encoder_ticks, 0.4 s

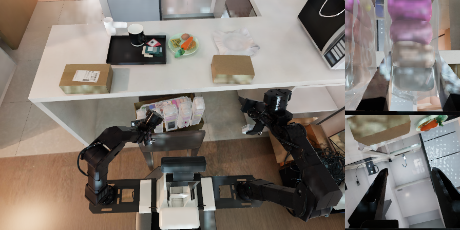R joints 9 78 -72 30 -1 -159, 308 -284 221, 82 11 -55, 6 96 28, 56. L joints -39 115 -50 -6 34 138, 355 164 -13, 73 17 -66, -21 98 1, 44. Camera -88 37 844, 47 -3 -88, -3 -100 1
2146,2938,1228,2385,2041,242,56,1604,3362,1478,1982,2432,3616,44

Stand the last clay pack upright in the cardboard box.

2146,2938,1228,2385,2041,242,57,1603,3361,1486,1970,2436,3618,57
